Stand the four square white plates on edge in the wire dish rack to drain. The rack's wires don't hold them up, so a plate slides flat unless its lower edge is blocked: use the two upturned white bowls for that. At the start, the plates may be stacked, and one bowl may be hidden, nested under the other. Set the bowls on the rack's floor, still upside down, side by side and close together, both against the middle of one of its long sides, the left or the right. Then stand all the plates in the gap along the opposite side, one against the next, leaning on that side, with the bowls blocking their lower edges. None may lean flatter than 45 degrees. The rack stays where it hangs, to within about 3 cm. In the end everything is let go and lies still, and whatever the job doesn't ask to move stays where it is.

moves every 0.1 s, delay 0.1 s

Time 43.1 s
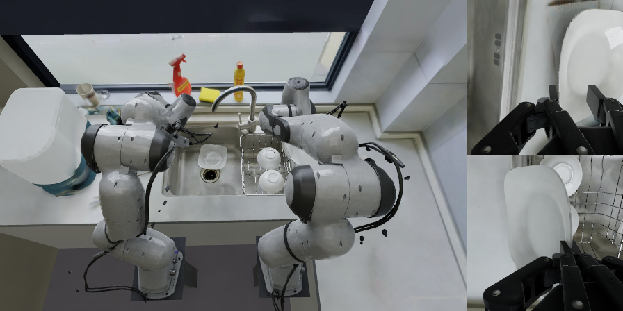C563 R554757400501600501400501497004e556633296 L411783408445583490418444486040e439647329

R457511487502501508496
R457514492502502507496
R457516496503502505496
R454520499503503504496
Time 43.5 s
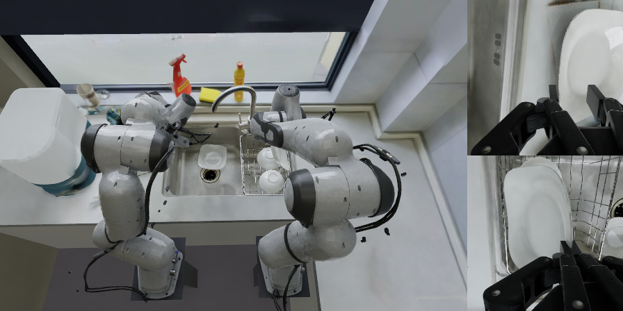C563 R543761397497600501400497496004e555633296 L411783408445583490418444486040e439647329

R461519500502503504496
R461523501501503504496
R461525503501503503496
R458528504501502503496
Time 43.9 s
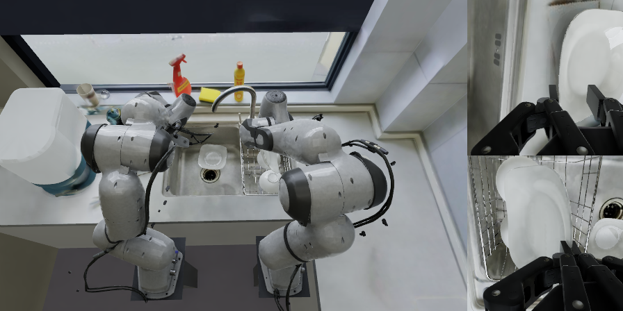C563 R532766396496600501400496496004e552634299 L411783408445583490418444486040e439647329

R464524504501502503496
R468530504501503503496
R473535505501503503496
R475539505501503502496
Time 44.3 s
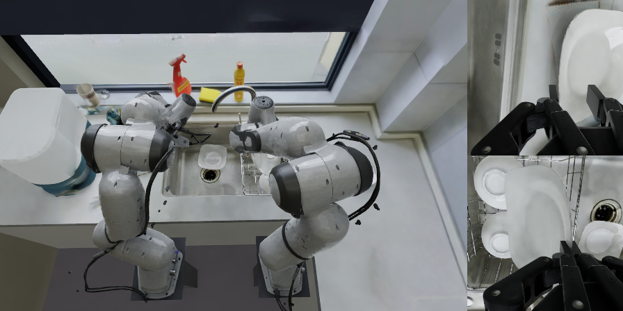C563 R523773395495600501400495496004e548635305 L411783408445583490418444486040e439647329

R479535505501503502496
R484534506501503502496
R489530507501503502496
R493526508502502502496
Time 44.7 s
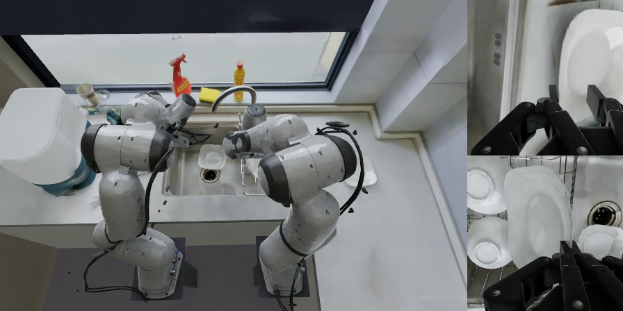C563 R518784394495600501400495497004e542638313 L411783408445583490418444486040e439647329

R495523508
R496519507
R497516507
R497513507
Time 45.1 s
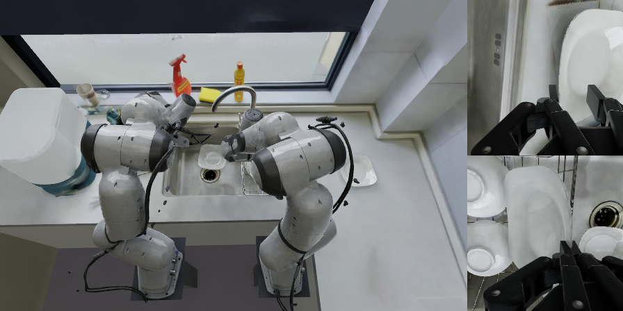C563 R516790394495600501400495497004e539640318 L411783408445583490418444486040e439647329

R498512507
R499511507
R499511507
R500509507
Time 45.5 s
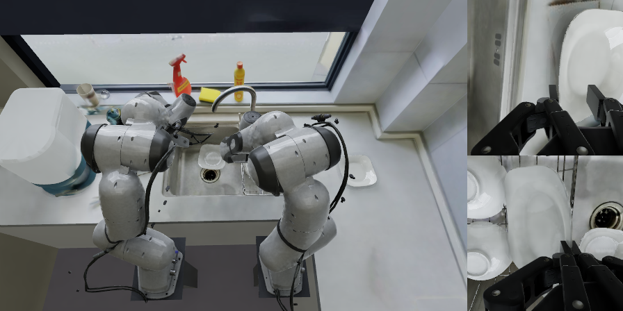C563 R516793394495600501400495497004e537642320 L411783408445583490418444486040e439647329

R501506507
R501504506
R501502506
R501501506
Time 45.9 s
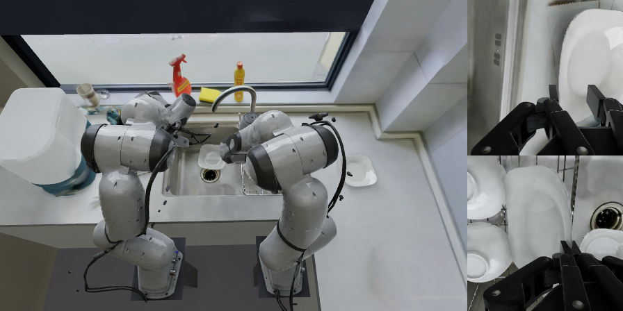C563 R516795395495600502400495497004e537643321 L411783408445583490418444486040e439647329

R501501505
R501501503
hold
hold
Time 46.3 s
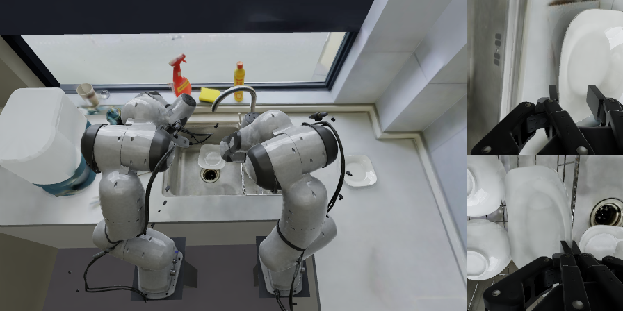C563 R516795396493600503400493498004e537643322 L411783408445583490418444486040e439647329

hold
hold
hold
R500500500500500500522
R500500500500500500522
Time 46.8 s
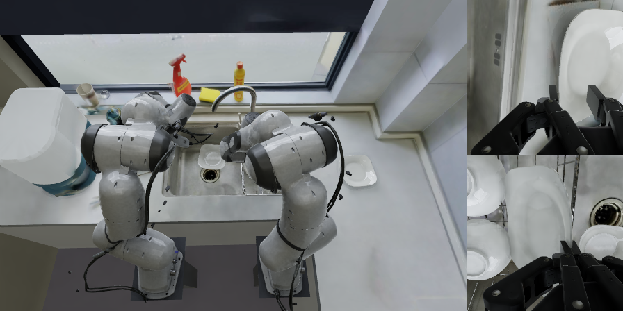C563 R516795396493600503400493498005e536643322 L411783408445583490418444486040e439647329

R500500500500500500520
R501501498499500500511
R502502497
R502502497
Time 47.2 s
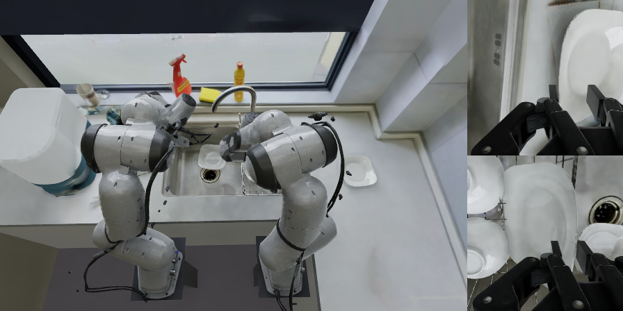C563 R515795397493600503400493498026e536643322 L411783408445583490418444486040e439647329

R501502497
R501502497
R500502496
R500501497
R500501497
R500500497
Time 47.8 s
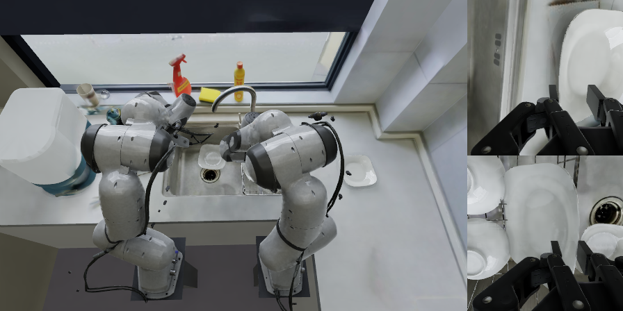C563 R516795397493600503400493498026e537643322 L411783408445583490418444486040e439647329

R503485497499500499514
R506470496500500499514
R510455497500500499510
R509458497
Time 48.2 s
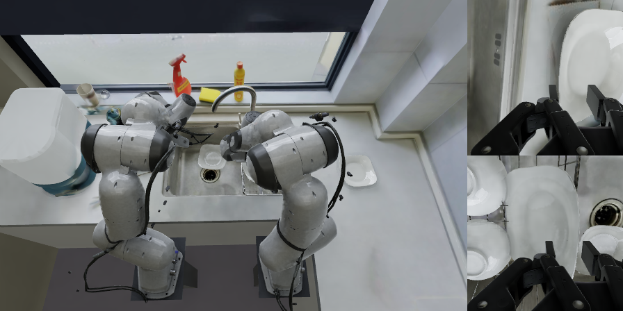C563 R517792397493600502400494497040e538642320 L411783408445583490418444486040e439647329

R521467492501501496500
R533479487501501493500
R544487483500501491500
R535491485500501493500
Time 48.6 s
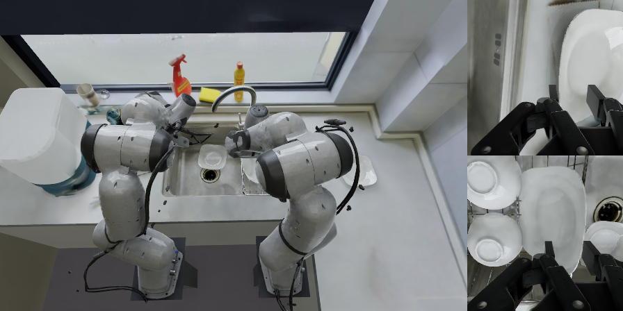C563 R525785396498600502400498496039e543638314 L411783408445583490418444486040e439647329

R537492487500501493500 L496505499
R539492488501501492500 L493510498
R546493487501501491500 L489515497
R537493489501501493500 L489514499
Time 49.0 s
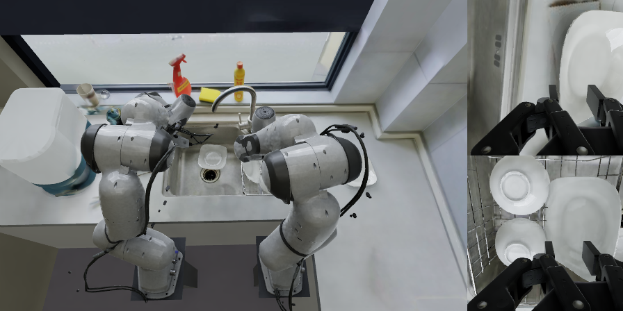C563 R536785393505600502400505495039e546637311 L411785408445583490418444486040e438648329

R538493488501501493500 L488516500
R540493489501501492500 L487518501
R545493488501501491500 L486519500
R536493490501501493500 L488517501
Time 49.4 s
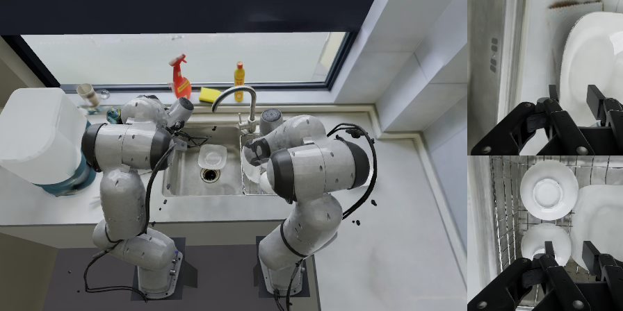C563 R548785391512599502401512495039e549636310 L408788406445583490418444486040e438649330

R537492489501501493500 L489515501
R539492489502500492500 L490513502
R544493488502500491500 L491513502
R536493490502501493500 L492511502
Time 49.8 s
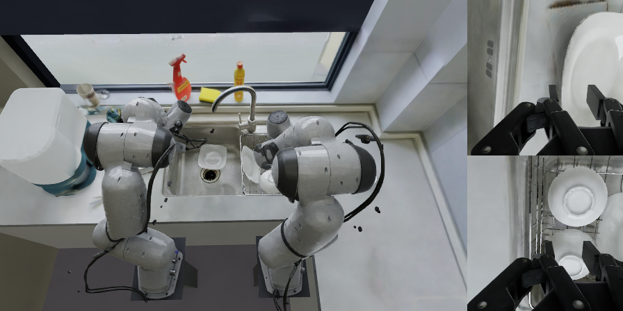C563 R561785389519598502402519494039e552636309 L406792406445583490418444486040e438650332

R536493490502501493500 L492511502
R538493491502500492500 L491511502
R543493490502500491500 L491511502
R534494491502500493500 L491510502
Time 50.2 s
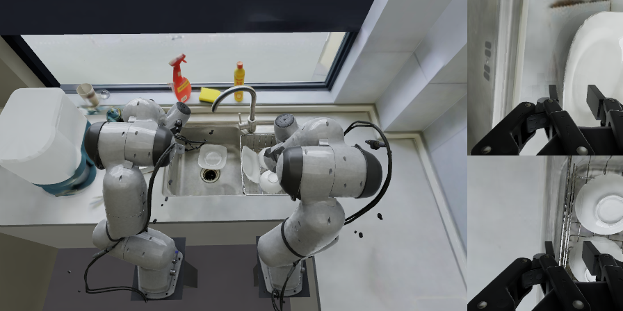C563 R573785387526596502404526493039e554636308 L405794405445583490418444486040e438651333

R536494491502500493500 L493508503
R538494491502500493500 L495506503
R543494490503500492500 L496505503
R534495492503500493500 L496504503
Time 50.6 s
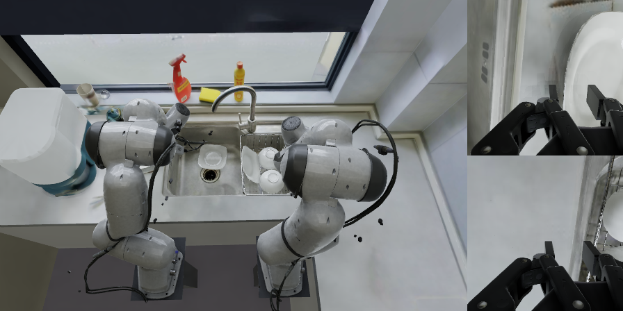C563 R585784385533594502406533492039e557636308 L404795405445583489418444486040e438651334

R535495493503500493500 L496504503
R536496493503500493500 L496504503
R541497493503500492500 L497503503
R534497496503500493500 L498502503
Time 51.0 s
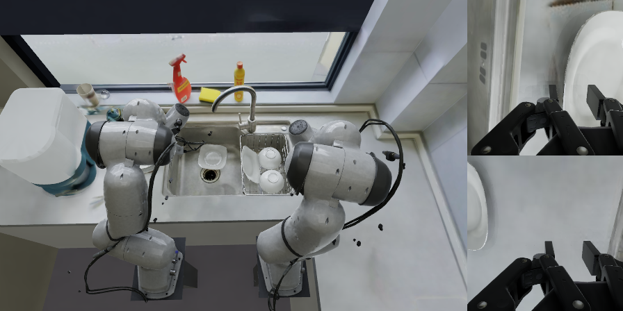C563 R597784381540592502409540492039e559636308 L403795405445583490418444486040e438652335

R535498497503499493500 L500500504
R538499499503499492500 L501499504
R544500499503499491500 L501499503
R536501501503499493500
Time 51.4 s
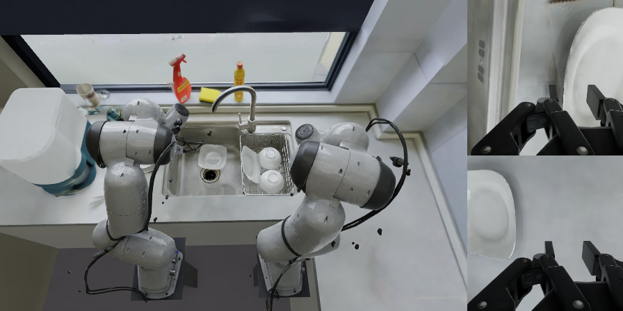C563 R608783378546589502412546492039e561636308 L403796406445583490418444486040e438652335

R537501502503499493500
R539502502503498493500
R544502501504498492500
R536502502504498494500
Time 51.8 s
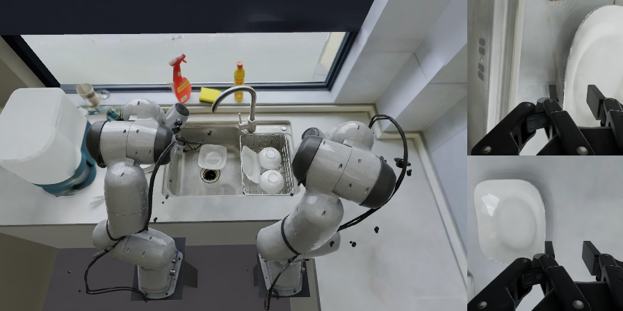C563 R619783377553585502415552491039e562637310 L403796406445583490418444486040e438652335

R522503505504498497500 L500500499500500500460
R509503508503498499500 L500500499500500500460
R502502510503498500500 L500500499500499500465
R499501510504499500500 L500499499500499500475
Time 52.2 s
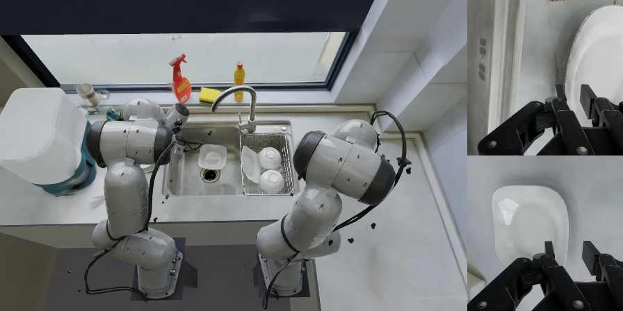C563 R626783375556583502418556491039e563638313 L403796406445583490418444486015e438652335

R498501509504499500500 L499499499500499500486
R498501509504498500500 L499499499500500500487
R499501507503499500500 L499499499500500500488
R500501505 L499499499500500500488
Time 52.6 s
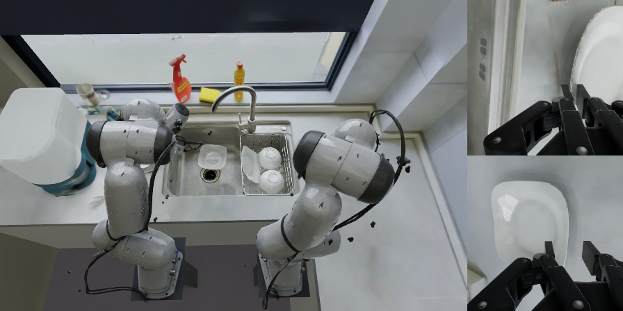C563 R626783377556583505418556492039e563638313 L403796406445583490418444485013e438652335

R500500503
hold
hold
hold
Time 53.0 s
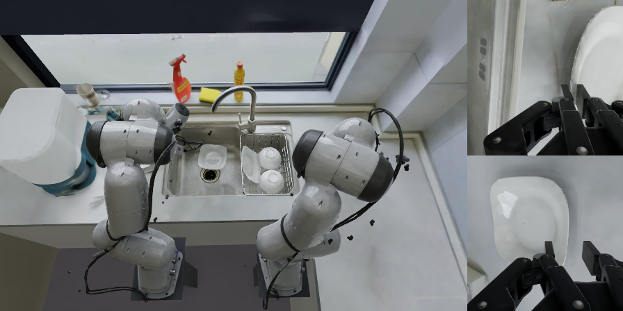C563 R626783378556583505418556492039e563638314 L403796406445583490418444485013e438652335

L499491499
L498483498
L497476498
L497470498
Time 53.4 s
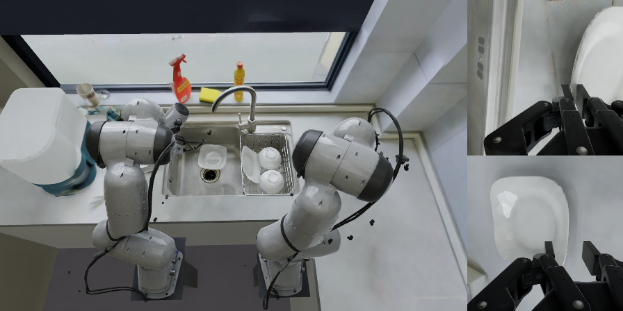C563 R626783378556583505418556492039e563638314 L403794407445583490419444484011e437651334

L498468497499501499489
L499468496499502499491
L503462494499502498493
L507456492499503496494
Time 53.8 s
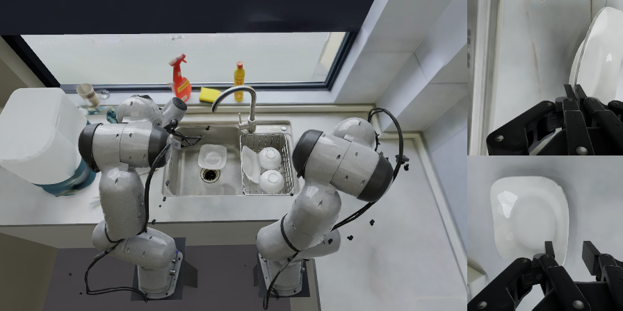C563 R626783378556583505418556492039e563638314 L401785408444582490420443484005e436647329

L508462491499503496500
L518461488499505492500
L527461486499506489500
L534459485499507487496
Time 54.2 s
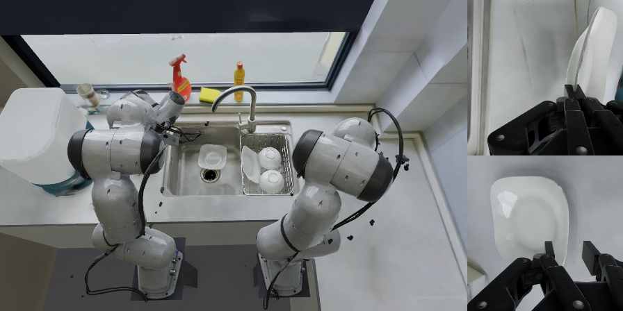C563 R626783378556583505418556492039e563638314 L403776408447585494416447486004e433643322

L537457484500509486496
L538456484500510485496
L537459483500509486496
L529468485500507488496
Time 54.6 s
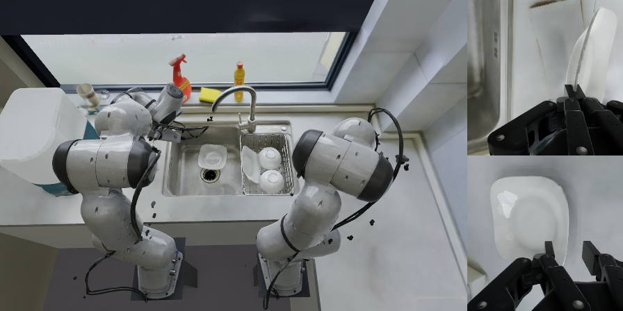C563 R626783378556583505418556492039e563638314 L413765407458591499410458492004e431638312

L525473486500507490496
L523478487499506491496
L522480489499506491496
L521482490499505492496
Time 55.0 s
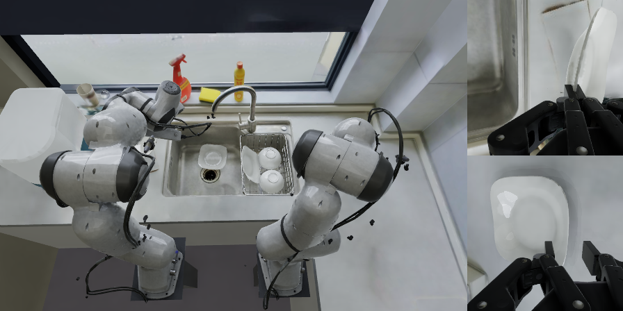C563 R626783378556583505418556492039e563638314 L419759406465593502407465497004e429635304

L519483491499505493496
L517485492499504493496
L516486492499504494496
L516486492500504494496
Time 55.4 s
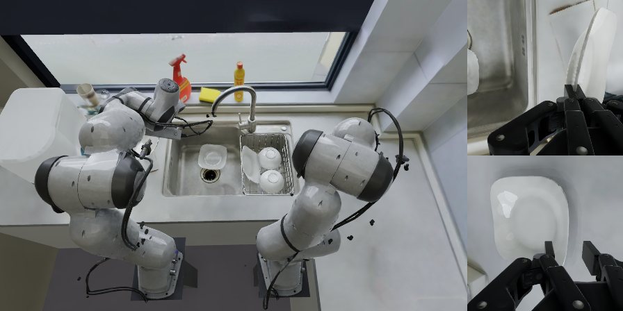C563 R626783378556583505418556492039e563638314 L422756406469595503405469499004e428635301

L516486492500503494496
L516487492500503494496
L514489493499503495496
L512491493499503496496
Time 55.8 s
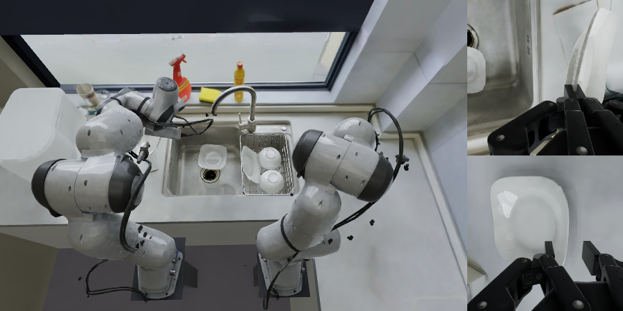C563 R626783378556583505418556492039e563638314 L424754405471596505404471501004e428634299

L511493494499502497496
L510494494499502497496
L510494494499502497496
L509493494499502497496
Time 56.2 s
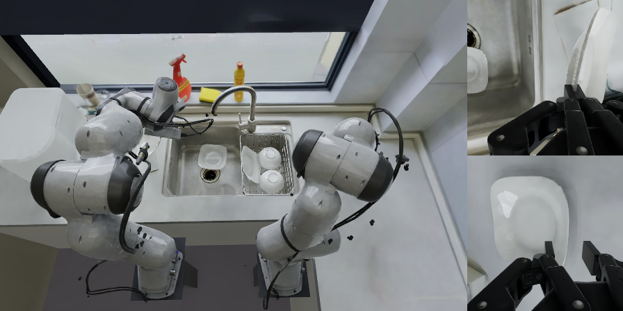C563 R626783378556583505418556492039e563638314 L424754405472596505404472502004e427634298

L508493495
L504495496
L501497497
hold
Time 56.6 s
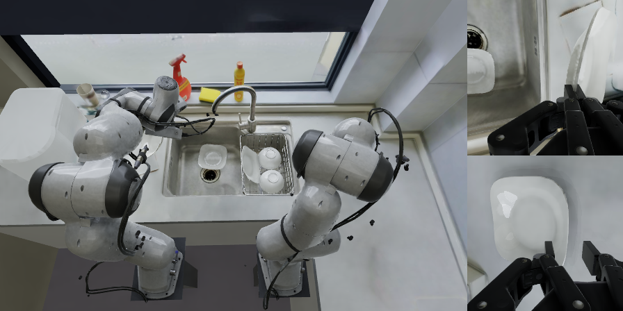C563 R626783378556583505418556493039e563638314 L427752404474596505404474503004e427634296

L498501500
L499502501
L500501502
L500501502
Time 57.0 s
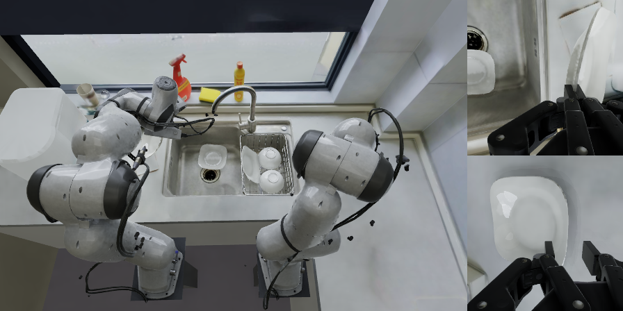C563 R626783378556583506418556493039e563638314 L426752403474597504403474503004e427634296

L500501502
L500501502
L500501502
L500501502
L500501502
L509501499499508500496
L517501497498516499496
L524501494498522498496
L528501492498525497496
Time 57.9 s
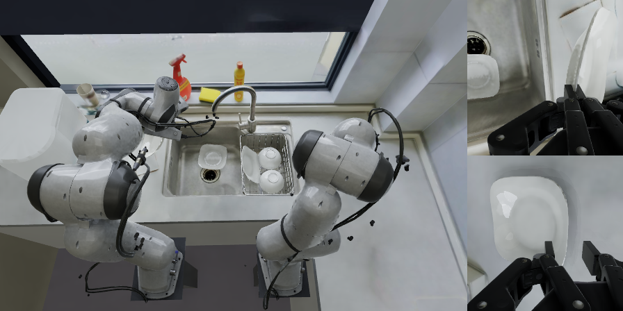C563 R626783378556583505418556493039e563638314 L430752403475597505404475515004e427634295

L530500491499527497496
L530498490499528496496
L530497489500528496496
L530497489500528496496
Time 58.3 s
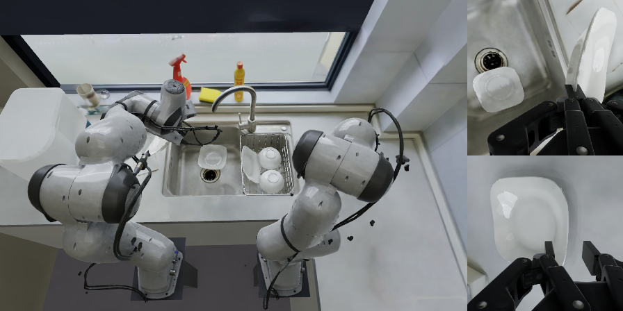C563 R626783378556583505418556492039e563638314 L438753401479598507412478542004e427633294

L529497489500528496496
L530498489500528496496
L530498489500528496496
L530498489500528496496
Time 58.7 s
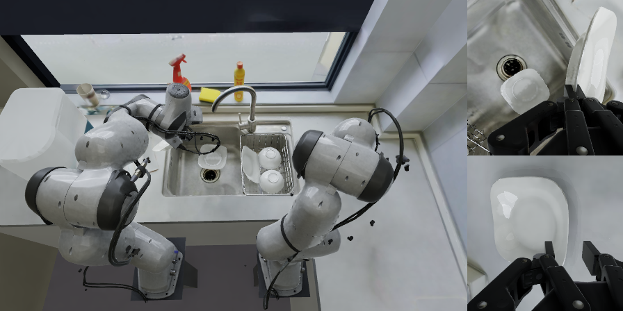C563 R626783378556583505418556492039e563638314 L446753398483598509424481563004e427633292

L530498490499528496496
L529497490499528496496
L529497491500528496496
L529498492500527496496
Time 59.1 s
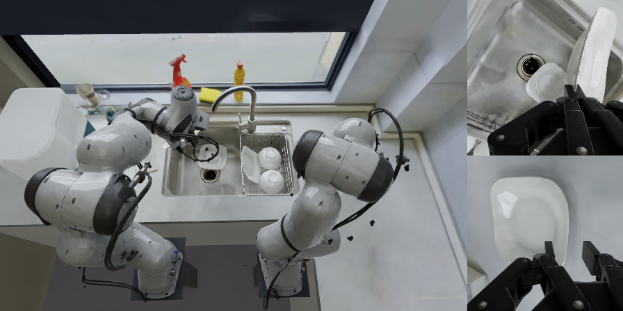C563 R626783378556583505418556492039e563638314 L455753396489599509445486582004e426633291

L529498492500527496496
L529498492500527496496
L529498494500528497496
L529498495500528497496
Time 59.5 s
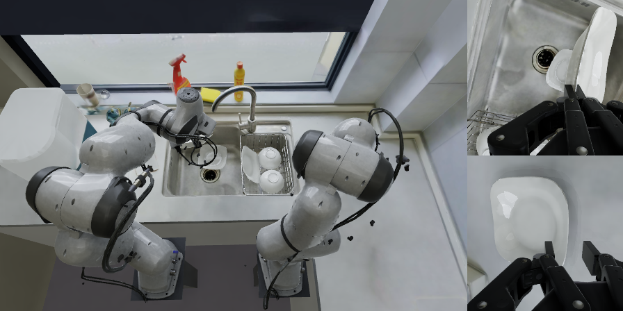C563 R626783378556583505418556492039e563638314 L464753393494600508473491596004e427633290

L529499497499527497496
L529499499499527497496
L529499502499527498496
L529499504499527499496
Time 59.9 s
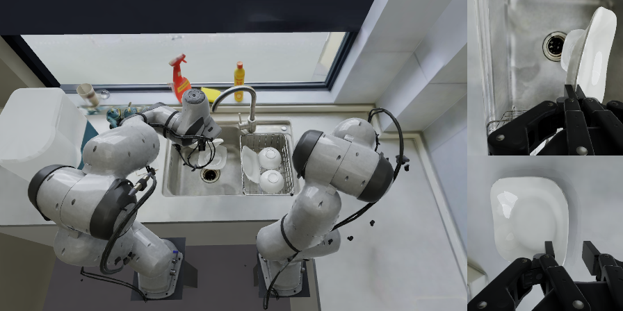C563 R626783378556583505418556492039e563638314 L473753390499600506501494600004e427633291

L529500506499527500496
L529501507498527501496
L529502507498527502496
L530502507497527502496
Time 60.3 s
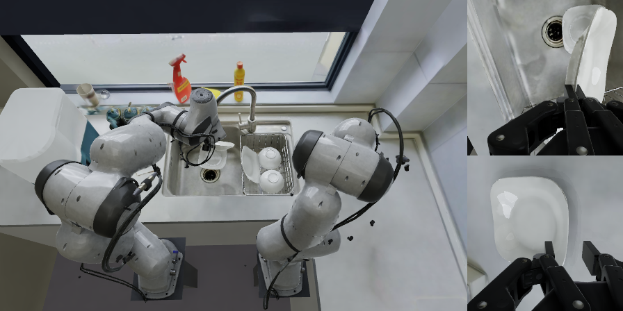C563 R626783378556583505418556492039e563638314 L482753390501600505530494595004e430633293

L530502507497527503496
L530501507497527503496
L531502507497527503496
L531502507497527503496
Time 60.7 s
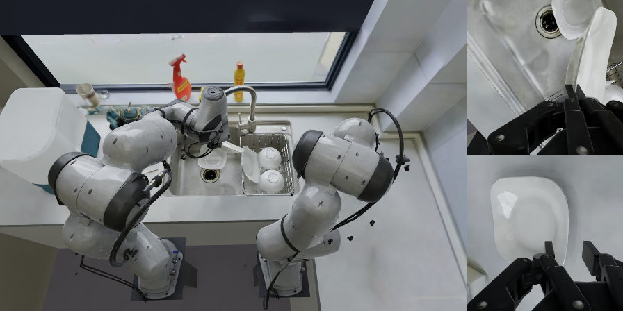C563 R626783378556583505418556492039e563638314 L490753390500600503555497583004e435634297

L531502508497527504496
L531502509497526504496
L531503509497526504496
L531503509497527504496
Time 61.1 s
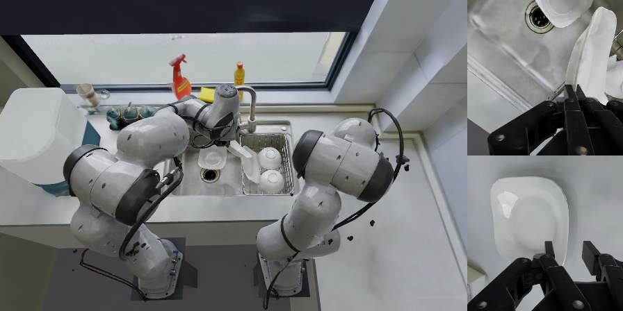C563 R626783378556583505418556492039e563638314 L498753391498600501574501567004e439635301

L531503509497527504496
L531503509497527504496
L531504509497527504496
L530506510497527504496
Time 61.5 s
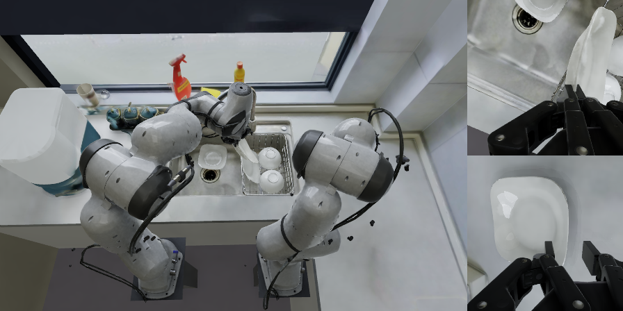C563 R626783378556583505418556492039e563638314 L508754392495600499592505540004e446638306

L530511510498527504496
L529516511498527504496
L522529510498522504496
L516540510499517504496
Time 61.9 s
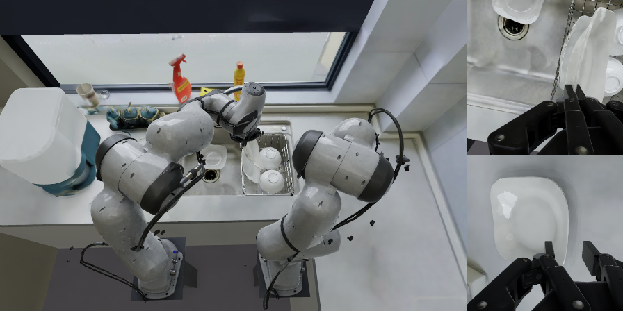C563 R626783378556583505418556493039e563638314 L517757393494600498599507514004e452641310

L510545511500513504496
L506549512501508503496
L503550513502505502496
L501550513503503501496
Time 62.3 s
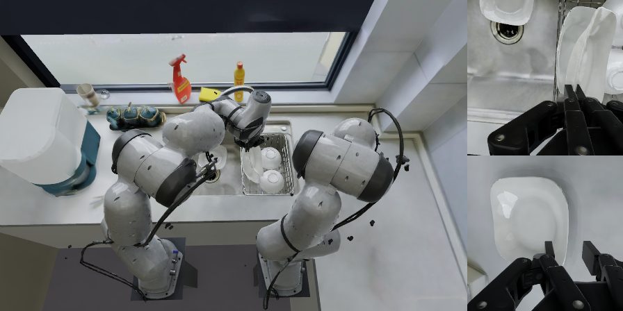C563 R626783378556583505418556492039e563638314 L518771392490599496599510504004e458646316

L500540512503502500496
L499535511503501500496
L498530510
L498526509
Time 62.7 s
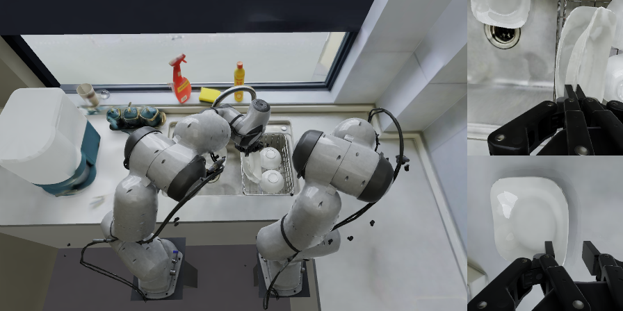C563 R626783378556583505418556492039e563638314 L518782393490599496599510504004e462650320

L498523508
L498521507
L498518507
L498516507
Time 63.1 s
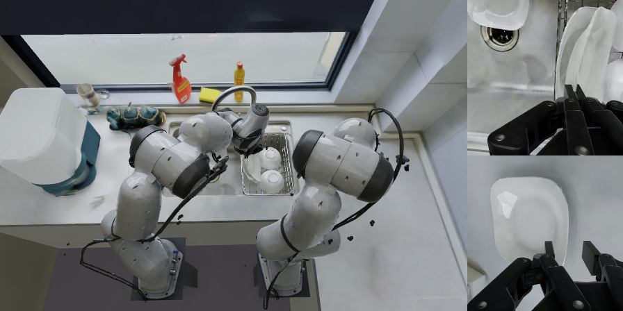C563 R626783378556583505418556492039e563638314 L518787394490599496599510504004e464652322

L498514507
L498514506
L498514506
L499512506
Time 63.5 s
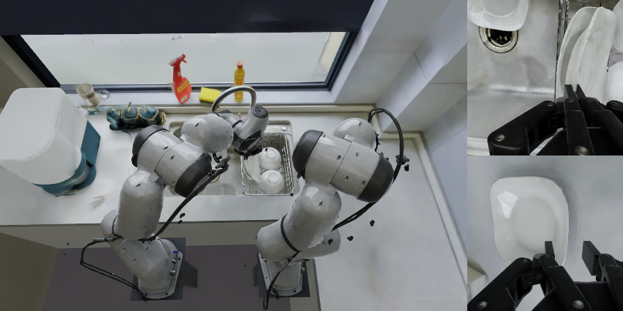C563 R626783378556583505418556492039e563638314 L518790394490599497599510504004e464653323

L499509506
L499506506
L499504506
L499504506
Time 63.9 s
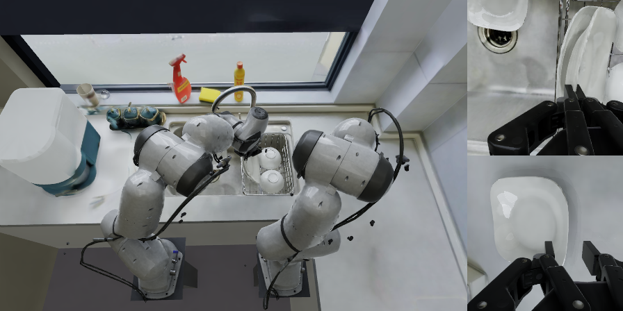C563 R626783378556583505418556492039e563638314 L518792394490599497599510503004e465654324

L499504505
L499503502
L499502500
hold
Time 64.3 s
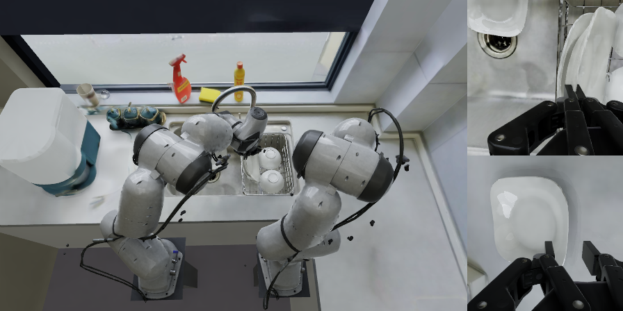C563 R626783378556583505418556492039e563638314 L518793396490599499599510503004e464654325

hold
hold
hold
hold
